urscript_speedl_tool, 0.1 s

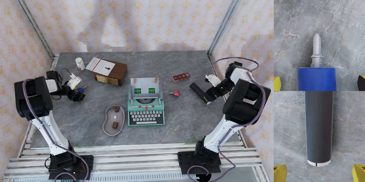R 438 784 501, -11 98 17, 84 0 54, 69. L -342 848 563, 44 77 46, 74 -1 -68, 78. Camera 866, 1 83 56, 100 -1 0

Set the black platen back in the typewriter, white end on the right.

speedl(in_tool([0.069, -0.002, 0.067, 0.00, 0.00, 0.00]), a=5) # right
rq_move(88) # right
speedl(in_tool([0.000, 0.000, 0.000, 0.00, 0.00, 0.00]), a=5) # left
rq_move(42) # left
